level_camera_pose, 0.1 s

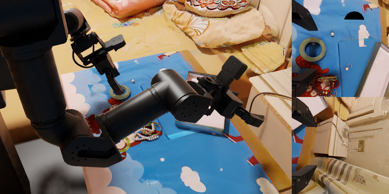R 322 722 745, 71 57 41, 49 2 -87, 108. L -99 871 1021, 40 91 9, 22 0 -98, 108. Camera 904, 0 67 74, 100 0 0
R580681436571557541549502413108 L475718505540591509522500402108

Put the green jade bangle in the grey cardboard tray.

L475721505540591509522500402108
